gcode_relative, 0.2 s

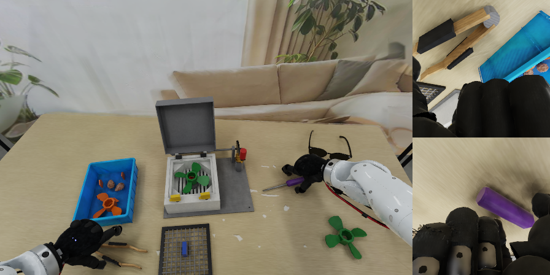R 515 -300 18, -7 29 -95, -97 -23 0, 45, tips -27 -101 224, -19 -168 200, -1 -115 125, 6 -114 112, 16 -123 108. L 280 298 71, -4 -30 -95, 97 -22 3, 62, tips -29 106 210, -10 182 202, 0 121 121, 2 119 99, 18 123 95. Camera 87 -23 721, 68 5 -74, 1 -100 -5

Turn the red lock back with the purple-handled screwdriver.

T1 G91 G1 X-0.1 Y0.5 Z-0.5 A0.2 B0.3 C0.2 S3.2
T1 M100 (thumb) 16.5 -17.9 -3.1
T1 M100 (index) 9.0 14.2 -7.1
T2 G91 G1 X0.0 Y0.0 Z0.0 A0.0 B0.0 C0.0 S64.9
